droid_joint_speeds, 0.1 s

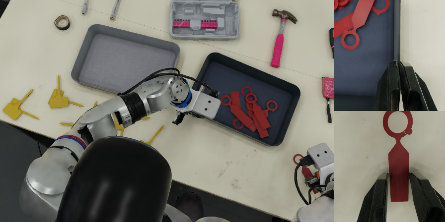R joints -42 -68 69 57 40 6 55, 235 -377 12, 18 16 -97, 64 -77 0, 24. L joints -60 5 -49 41 9 23 -58, 305 -68 38, 3 -54 -84, -98 13 -12, 3. Camera 15 -63 925, 29 9 -95, 30 -95 0

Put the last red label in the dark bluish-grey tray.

[-0.05, -0.48, -0.03, -0.82, 0.07, 0.37, -0.03, 1.00, 0.00, 0.00, 0.00, 0.00, 0.00, 0.00, 0.00, 1.00]
